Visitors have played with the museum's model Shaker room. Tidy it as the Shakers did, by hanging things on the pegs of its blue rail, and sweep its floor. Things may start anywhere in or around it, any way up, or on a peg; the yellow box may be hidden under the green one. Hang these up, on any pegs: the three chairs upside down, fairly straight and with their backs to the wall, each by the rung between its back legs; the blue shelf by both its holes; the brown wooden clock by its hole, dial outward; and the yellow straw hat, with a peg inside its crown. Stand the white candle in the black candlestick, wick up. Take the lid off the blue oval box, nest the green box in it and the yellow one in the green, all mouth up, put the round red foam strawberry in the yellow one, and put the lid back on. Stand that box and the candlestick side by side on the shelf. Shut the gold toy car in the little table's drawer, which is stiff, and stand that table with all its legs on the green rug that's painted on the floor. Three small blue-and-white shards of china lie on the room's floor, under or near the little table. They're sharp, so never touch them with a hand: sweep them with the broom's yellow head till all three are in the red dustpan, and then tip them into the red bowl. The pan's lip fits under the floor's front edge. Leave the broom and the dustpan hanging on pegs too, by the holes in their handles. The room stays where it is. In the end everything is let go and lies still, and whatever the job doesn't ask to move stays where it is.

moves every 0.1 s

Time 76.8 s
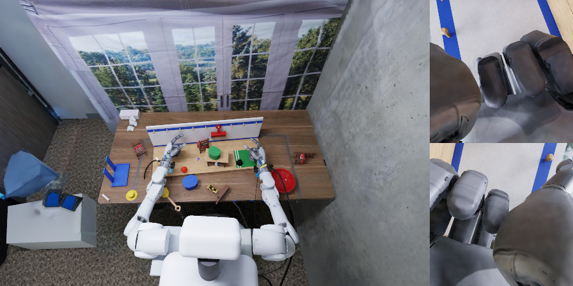C557 R554812455417494556453454425095e585787309 L456804455595491531476544587094e411786316

L494503497499501505500
L488505494499503510500
L480507492498504515500
L477509491498504518500
L475508490498504519500
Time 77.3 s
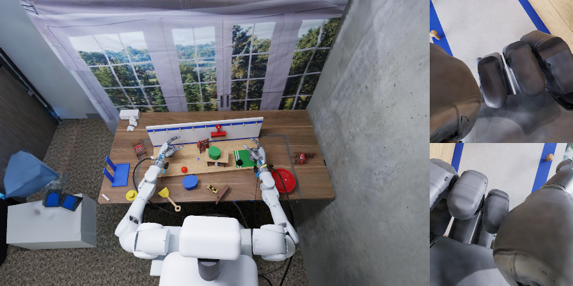C557 R554812455417494556453454425095e585787309 L449808452596513526472540587094e402781315

L475509489497505519500
L475509489497505520500
L475508490497504520500
L476507490497504519500
L476507489497505519500
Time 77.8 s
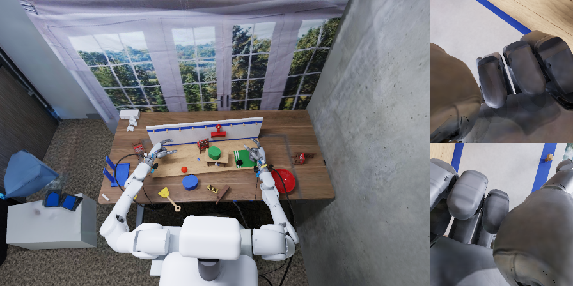C557 R554812455417494556453454425095e585787309 L437813447588545517466533588094e390770313

L476507489496505519500
L476507489496504520500
L477507489497504520495
L477508489496504519495
L477509488496504519495
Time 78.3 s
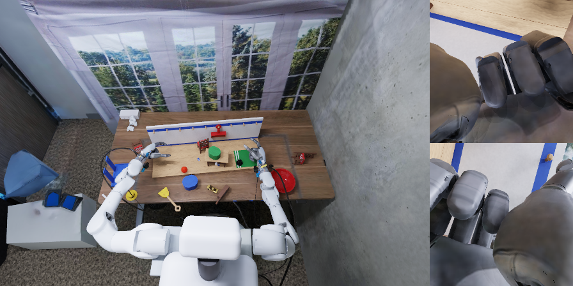C557 R554812455417494556453454425095e585787309 L424817442568573508462526589089e382759312

L478507489496504519500
L478506489496504519500
L478506489496504519500
L478505489496504519494
L478505488497504519494e496489496
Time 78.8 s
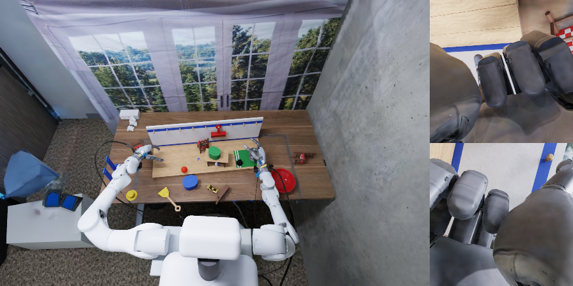C557 R554812455417494556453454425095e585787309 L413821437538592499461517590081e378748311

L478505488497504519495e497493496
L479506488496503518500
L480506488496503518500
L480505488496504519500
L479505488496504519494e499498498
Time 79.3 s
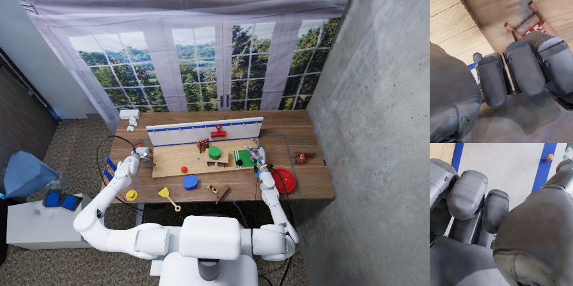C557 R554812455417494556453454425095e585787309 L400824431504600492462509592075e376744310

L479505488496503518494e500502497
L482507488496503517495
L483508487496503518500
L481506487496503518500
L481506487496503518500
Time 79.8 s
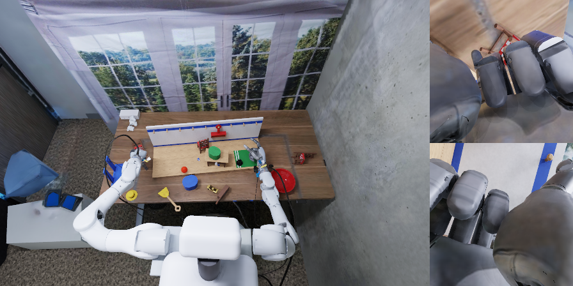C557 R554812455417494556453454425095e585787309 L389827425470594487465502594068e376744310

L480506487496503519494e502509497
L481506487496503518494e503512496
L483509486496503516495
L482510485495503517500
L481509485495503518500
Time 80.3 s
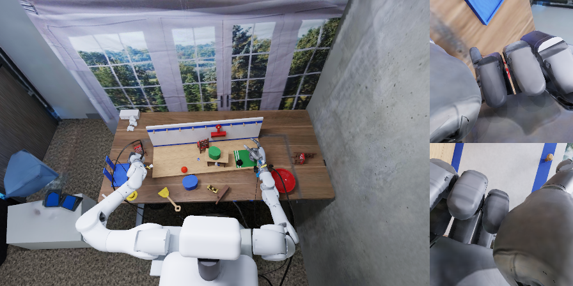C557 R554812455417494556453454425095e585787309 L377829419439577484471496596059e377747309

L482507486496503518500
L482507486496503518500e504514496
L483509486495503517500e505516495
L482511484495502517500
L481510484495503518500
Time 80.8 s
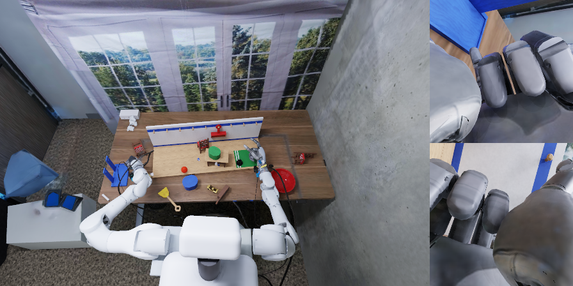C557 R554812455417494556453454425095e585787309 L366830414415551485478492597059e378753308

L481510484495503517500
L480508485495503517500
L480506486495503518500
L483507488496503517500e506515495
L490507492497501510500e505513495
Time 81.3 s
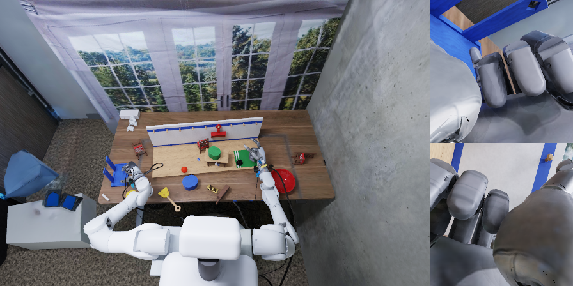C557 R554812455417494556453454425095e585787309 L356832408403521488486493599059e380757307

L491507491497500507500
L489502494498502509500
L490503494498502509500
L493505493497501507500
L496504496498500504500
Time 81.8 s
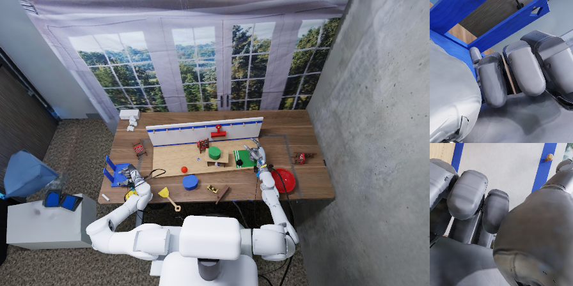C557 R554812455417494556453454425095e585787309 L352833406401507490490494599059e381760306

L496502498499500504500
L495501498499501505500
L494502497498501506500e504508496
L494502497498501506500e504508495
L497503497
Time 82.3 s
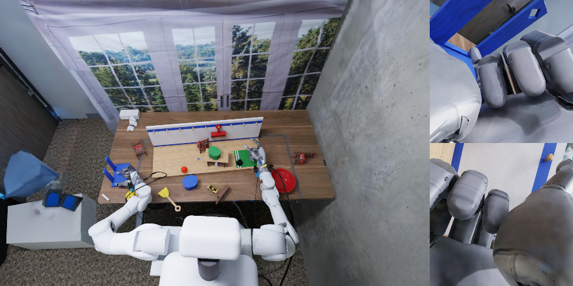C557 R554812455417494556453454425095e585787309 L349833405400497491492495600059e383763305

L499503498
hold
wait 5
L490499500
L479498500
L476497498
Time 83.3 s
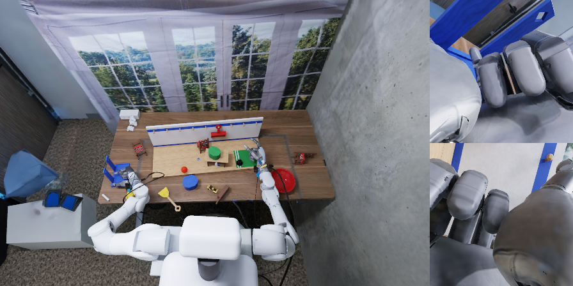C557 R554812455417494556453454425095e585787309 L344834405400498492492495600059e382762305

L479497497
L488501498501500500479
L494503499500500500479
L498503499500500500460
L500502500500500500464
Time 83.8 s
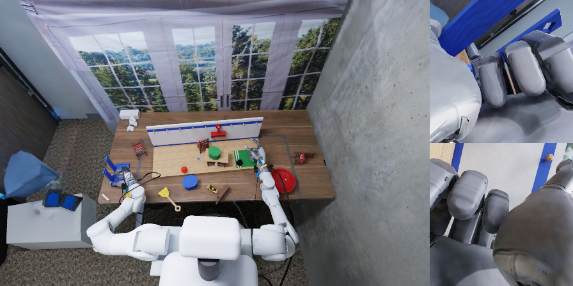C557 R554812455417494556453454425095e585787309 L340834405400498492492494600033e382761304

L500501500500500500470
L500501500500500500470
L500501499500500500470
L500494499
L500486499
L499477500
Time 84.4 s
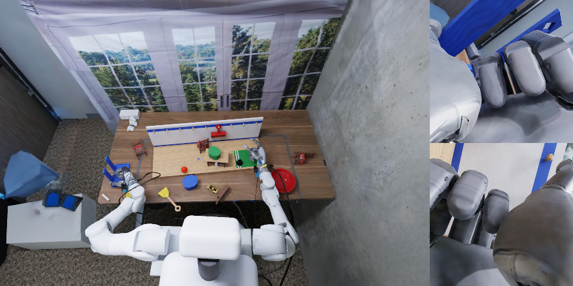C557 R554812455417494556453454425095e585787309 L340832404400498492492495600033e381759304

L498472501
L498481502
L498492501e499499496
Le501503496
hold
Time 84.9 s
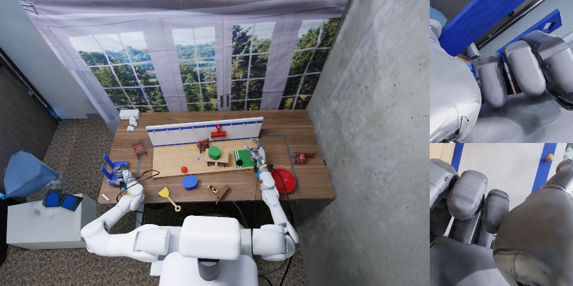C557 R554812455417494556453454425095e585787309 L340826404400498492492494600033e379755303

hold
hold
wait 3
L506491506501505501490
L512483511503510502490
L519481516503512502490
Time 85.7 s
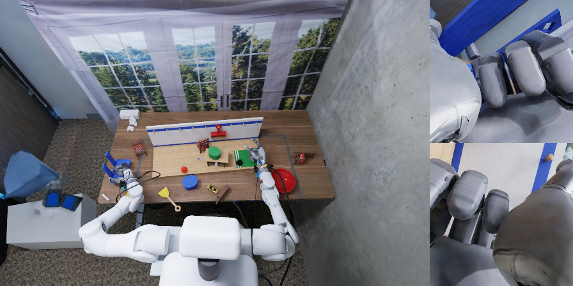C557 R554812455417494556453454425095e585787309 L344822408400496501501492600032e377753302

L524486517502513501490
L524489516503512500490
L524491516502512500490e499499492
L527493518501513500490e500501492
L527495516501512499490
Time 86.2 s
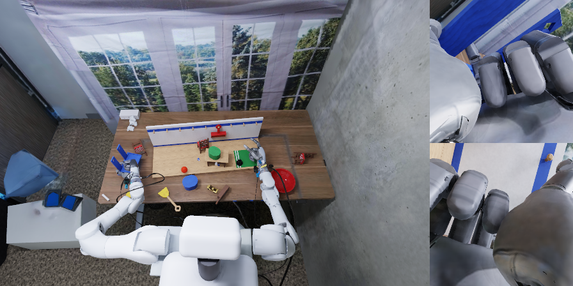C557 R554812455417494556453454425095e585787309 L357817417403496524524488596032e376750300

L527497516500512499490
L529497518500513500490
L527496518500513500490
L527498518499513500490e501505496
L529498519499513500490e502507495
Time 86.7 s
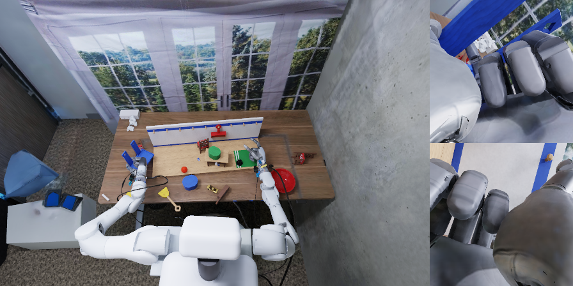C557 R554812455417494556453454425095e585787309 L372815426411496546547489588032e376750300

L525501515499511498490
L525502515499512499490
L527500518499513500490
L526500517499512499490
L526499517499512499490e504510500
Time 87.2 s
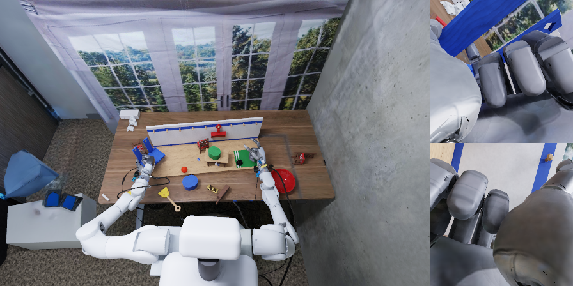C557 R554812455417494556453454425095e585787309 L387817434425499566566491575032e377752300

L528499518498513499490e505512500
L524499515499511499490
L524498516499511499490
L528499518498513499490
L525498517499511499490
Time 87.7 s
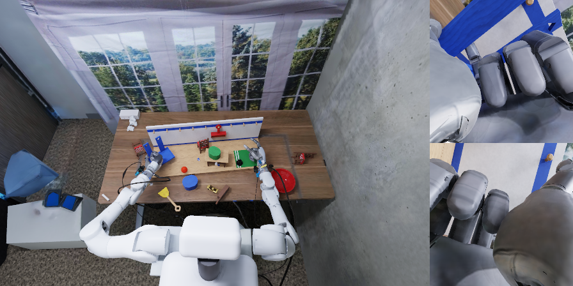C557 R554812455417494556453454425095e585787309 L401818441442502581581493558032e379756303

L525496517499512499490
L530497518498514499490
L524496516499511499490e506510511
L524495517499511499490e507510513
L528496518498513499490
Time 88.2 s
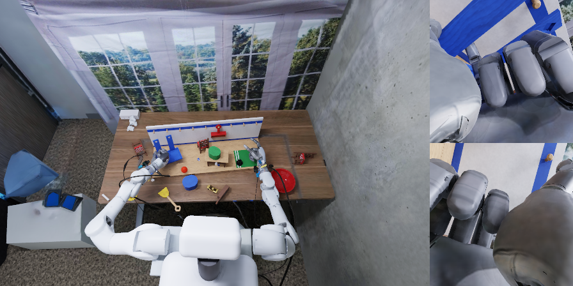C557 R554812455417494556453454425095e585787309 L415818447462507592592495538032e382759308

L524494517499511499490
L519494517500510499490
L518496515499510499490
L516496514499508499490
L513495513499506499490
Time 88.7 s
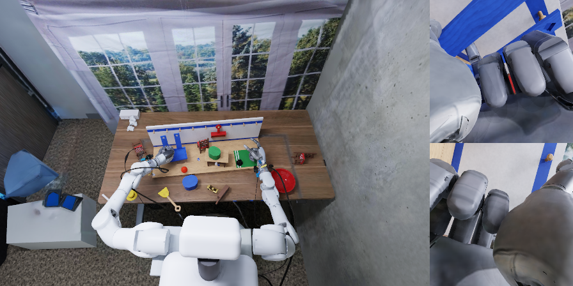C557 R554812455417494556453454425095e585787309 L424818454479510597598495522032e385762317

L509496509499504499490
L507497508500504499490
L505498508500504500490
L505498509499504500490
L505497509499504499490
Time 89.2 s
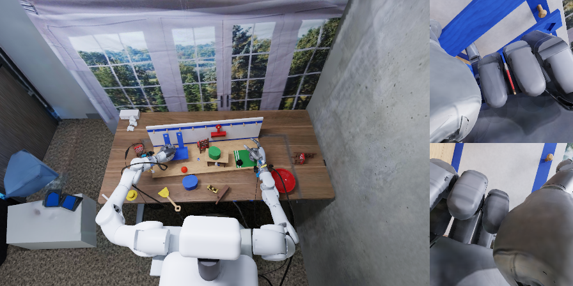C557 R554812455417494556453454425095e585787309 L427818457486512598599495514032e388763322

L505496509499504499490
L505497508500504500490
L504497506
L502497503
L502498501
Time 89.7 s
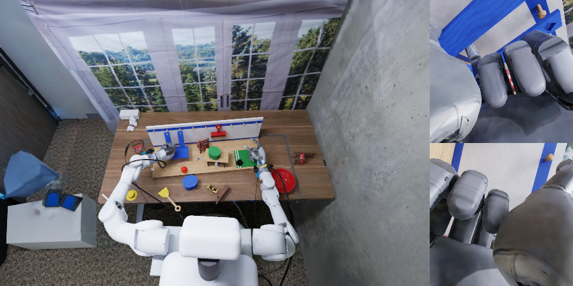C557 R554812455417494556453454425095e585787309 L428817459490513599599496510032e390763325

L502499501
L502498501
L503498500
L502498500
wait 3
L501500503
L500500506
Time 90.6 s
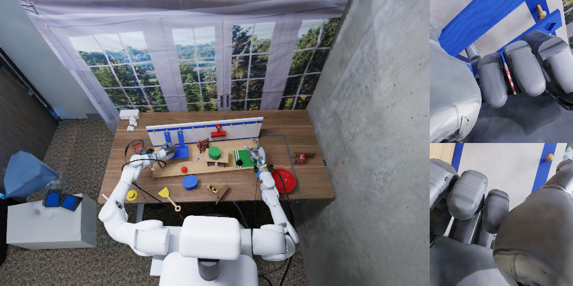C557 R554812455417494556453454425095e585787309 L428817460490513599599496510032e390763326

L501499509500499499490
L502498508
L502499507
L500501507
L501500508
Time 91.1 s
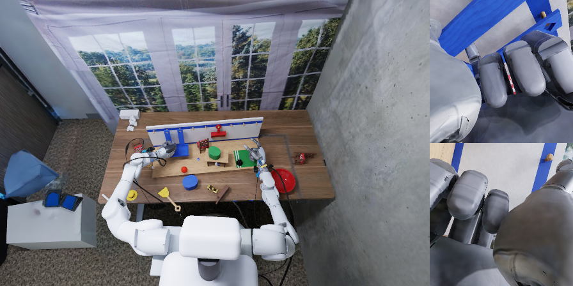C557 R554812455417494556453454425095e585787309 L427818463489513599599495511032e392764329

L501499507
L502500507
L501502507
L502503507
L502502505
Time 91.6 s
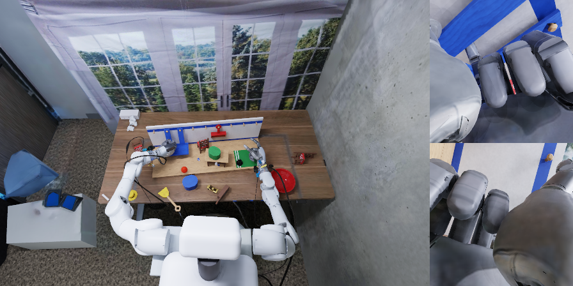C557 R554812455417494556453454425095e585787309 L427819466489513599599495511032e395764332

L502500502
L502499501
L502499500
L502499500
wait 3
L501500500500501500514
L501500500500501500513
L500500501500500500511
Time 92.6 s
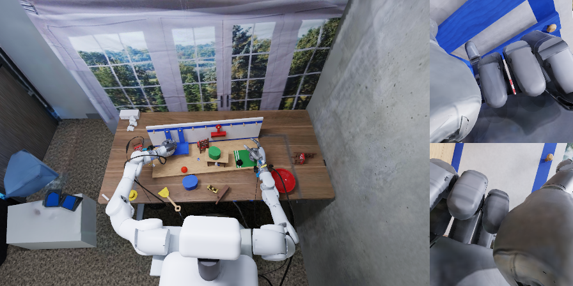C557 R554812455417494556453454425095e585787309 L427818466490513599599495511039e395764333

hold
hold
hold
hold
R494499500501497496500 L500499500499500500514
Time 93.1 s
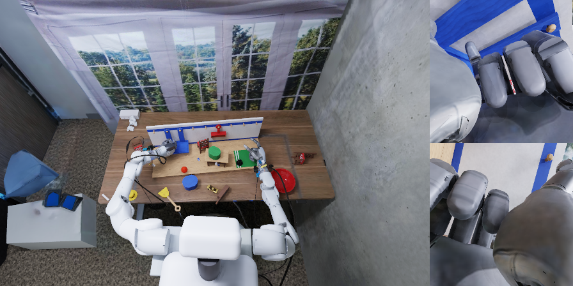C557 R554812454417495555453455424095e586787309 L428818466490513599599495511044e395764332

R487497500502494492500 L499497500499499500514
R482495501503492488500 L501494490500499500507
R479494501503490486500 L501495480
R477493500503489485500 L500497470500500498500
R477492501503489485500 L499497466501499495500
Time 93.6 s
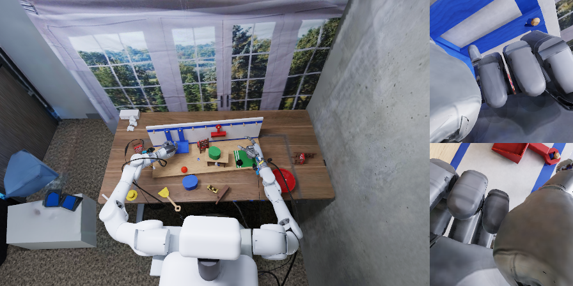C557 R544810454410513541457468416095e590783313 L429814459489512599599491512054e389763325

R477493501503489485500 L494489467502496490500
R477493501504490485500 L491484469502495486500
R485494501503494491500 L491489479501497491500
R485494500502494492493 L490489481501496492500
R483497499502492489493 L490479479503495488500
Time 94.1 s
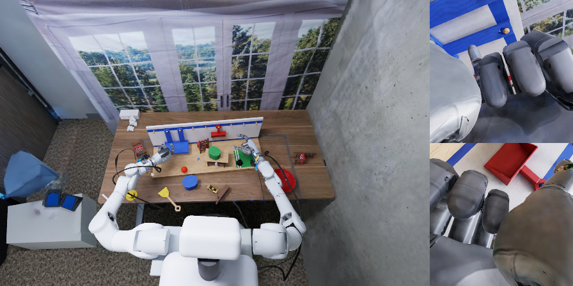C557 R535808454409531529464480409090e593779319 L425805448484511598593469519054e383760311

R485494500502493490500 L491482481502496491500e489487480
R486494501502493490492 L490486479501496491500e490486480
R483495499502492489492 L490480477502496489500
R484494500503493491500 L491483479502496491500
R484493500503493490493 L491484479501496491500
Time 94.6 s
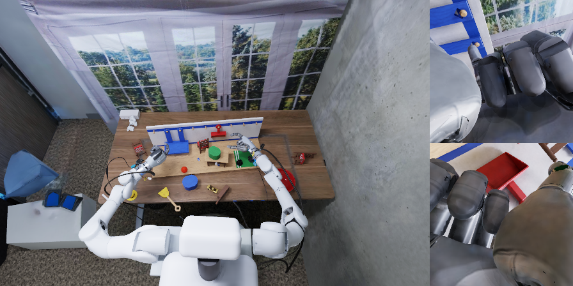C557 R527806454414547519473489404077e595775324 L420793439478511597584451525054e378755301

R484495499502492489492 L490480477501496489500
R485493500502493490500 L491482478502496491500e497495475
R485493500503494490493 L492483477501496491500e499499472
R484494499503493489493 L490480475501495488500
R484494499502493490500 L490479477502496489500
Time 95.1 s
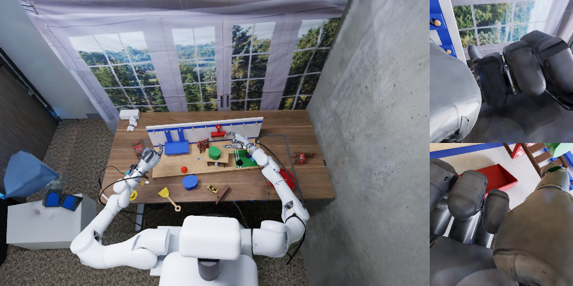C557 R519805454422562510484496401064e596771329 L415781430472512595570435529054e376751289

R485493499502493490492 L490481477502496489500
R484493499503493489492 L490479476502495488500
R485493499503493489500 L491479477502495489500
R482493498503492487492 L490480477501496490500
R479492498503491485492 L489478477501496490500
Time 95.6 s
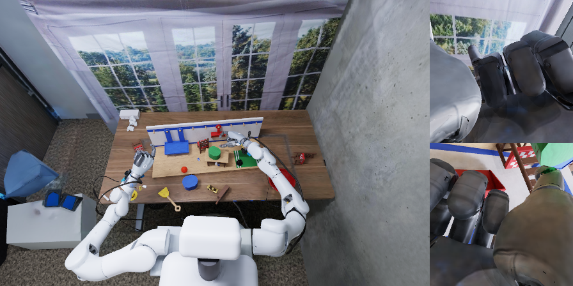C557 R512803453437577503497501400049e595765337 L409770419468515593554422531054e377750277

R476489499503491485490 L493487485501497494500e505503479
R474488500504491484492 L498497494e504504491
R474490501504491484489
R473490501504491484493
R474491503504492483500
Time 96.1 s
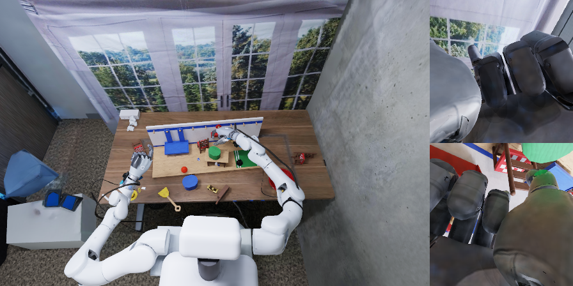C557 R501800453462593499513505401031e590758348 L408768417466516593550420532054e378751272

R474491504504492483500
R474492505504493483500
R475494505504493483500
R484496503502496490500
R486497503502496491500
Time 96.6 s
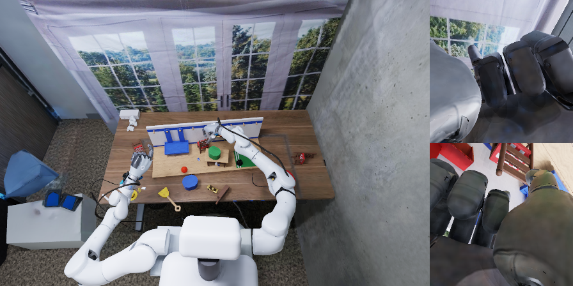C557 R490798455487599501524504403031e579749359 L408768416466516593550420532054e378751272

R488501504503496488500
R484499502503496489500
R488500502502497490500
R492502502502497490500
R492502502502497491500
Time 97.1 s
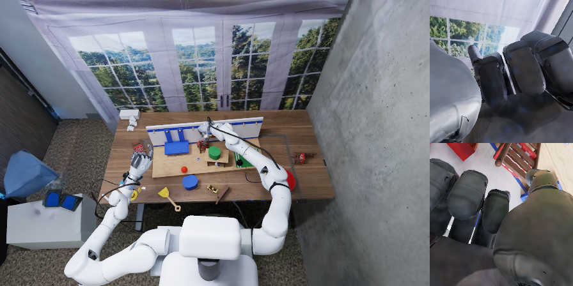C557 R485799457506600504531502405031e570743364 L408768417466516593550420532054e378751272

R492502501502497492500
R494503501502497492500
R495505501502497491500
R497505501502498492500
R498502500501499496500
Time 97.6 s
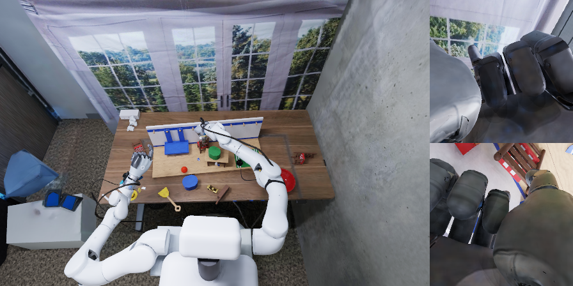C557 R483801457519598508535501406031e563740366 L408768417466516593550420532054e378751272

hold
hold
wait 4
R503509503
R508519506501501500500
R508523504
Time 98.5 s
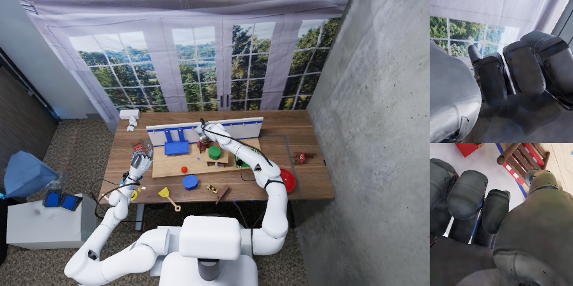C557 R484804459519598509534502406031e563741366 L408768417466516593550420532054e378751272

R507522500
R503515500499500500478
R499511498499500500478
R497506498500500500487
R497503498500500500495
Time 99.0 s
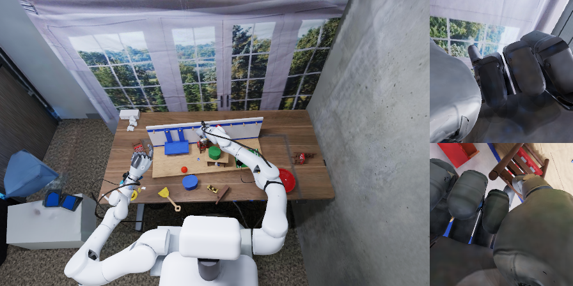C557 R485809459520598509534501406003e562743365 L408768417466516593550420532054e378751272

R499502499
R499502498
R500502498
R500495498
R500487498
R500479500
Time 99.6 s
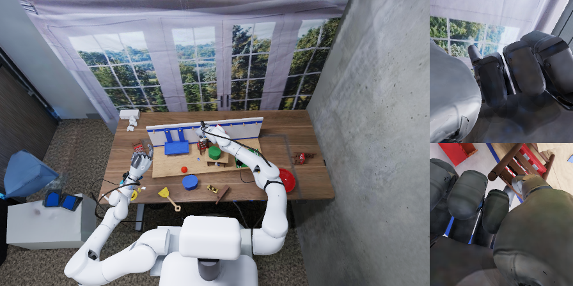C557 R485807458520598508534500406002e563742365 L408768417466516593550420532054e378751272

R501473503
R501482503
R500491503
hold
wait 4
R499496498502496503500 L505502504497501496500
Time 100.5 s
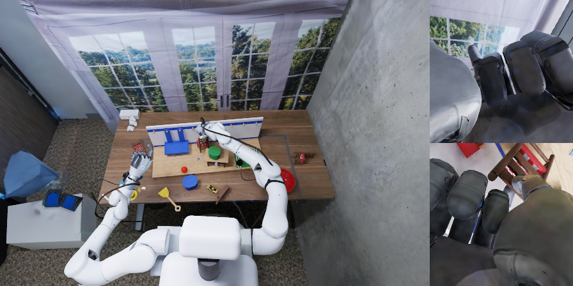C557 R484801459519598509535502406002e564740366 L408768417467517593549419533054e378751272

R496493495503492505500 L510503508493502493500
R495491491505489507500 L517502512490504491500
R492488488507487508500 L521501513488505489500
R493487485507486508500 L522501513487505489500
R493486484507485508500 L522500513487505489500
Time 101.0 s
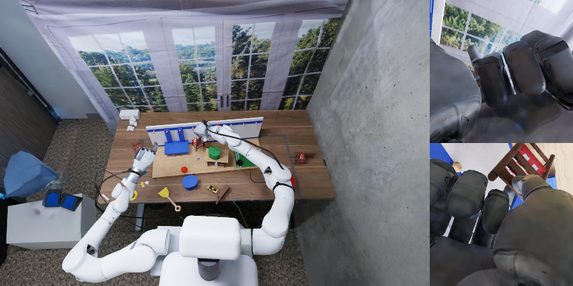C557 R480794454503597523553518417002e576742362 L417771422478543587536420548054e376747277

R495485483507485508500 L522500513488505489500
R496484481508485507500 L521499513488505489500
R496484480508486507500 L520499512487505490509
R496483479508486508500 L519499511487505490509
R496483479508486508500 L519498510487505490509e499499518
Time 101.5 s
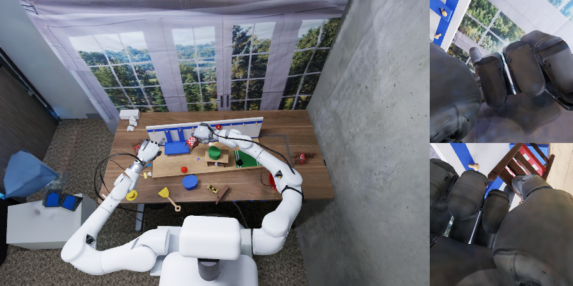C557 R477784445482592536569538438002e587743357 L427773427496567574525429566063e374743286

R497484479509486508500 L518499510487505490506e499501519
R497484477509486508500 L517496510487504489507
R498484476508486508500 L516497510487504490505
R497483477508487508500 L516498508487505491507
R498482477508487507500 L515500508486506490506e501499524
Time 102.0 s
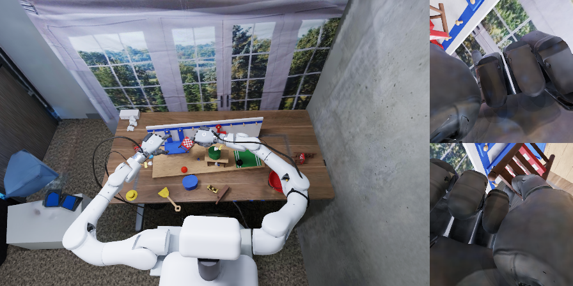C557 R474774434459581543574557464002e593743354 L436774430517583553519445581074e374740296

R498485479507489506500 L515500508487506490508e502504524
R499487482506491506500 L515495509488504489506
R499494489503494503500 L514495509487505490507
R500500496 L513498508487506491505e506515526
L511498509487505491500e510530524
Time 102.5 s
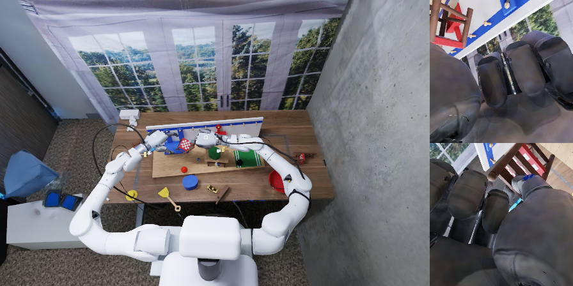C557 R474770429450575544574563476002e595743352 L444776431536590526520466592084e376742309

R499500498 L516492509488504487500
R499500498 L515493508488505488500
R499500498 L513497507488505490500
R499500498 L508497507493503493500
R499500498 L507497505494502494500
